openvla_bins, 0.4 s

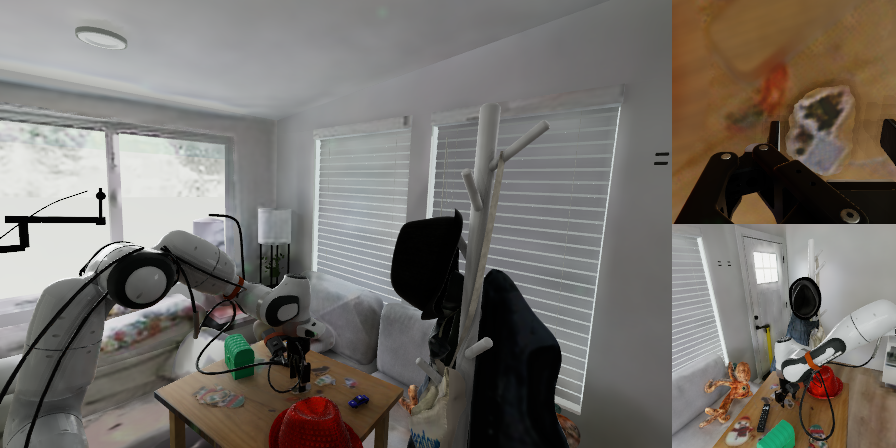R -122 505 1039, -4 99 13, -44 -13 89, 76. Camera 647, 3 -99 -12

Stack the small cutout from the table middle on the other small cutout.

128 128 128 128 128 128 217
